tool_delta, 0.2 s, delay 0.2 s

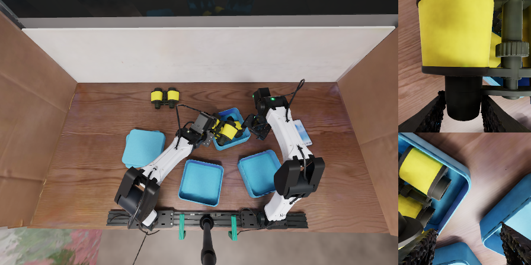R 235 756 305, -5 100 -2, 80 3 -59, 63. L 24 785 310, 27 87 41, 86 -2 -51, 34. Camera 898, -1 93 38, 100 1 0

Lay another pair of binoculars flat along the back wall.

R504499510502508473501 L548440522513504478466
